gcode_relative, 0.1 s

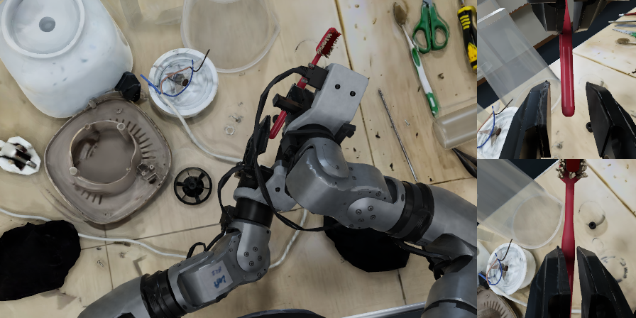R 349 -82 163, 76 -6 -65, -39 -83 -39, 10. L 315 -49 128, 91 -40 -9, -40 -82 -41, 28. Camera 113 30 964, 20 -3 -98, -14 -99 0

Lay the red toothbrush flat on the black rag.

T1 G91 G1 X0.0 Y0.0 Z0.0 A0.0 B0.0 C0.0 S0.0
T2 G91 G1 X0.8 Y-0.5 Z-0.1 A0.0 B-0.3 C-0.2 S19.0
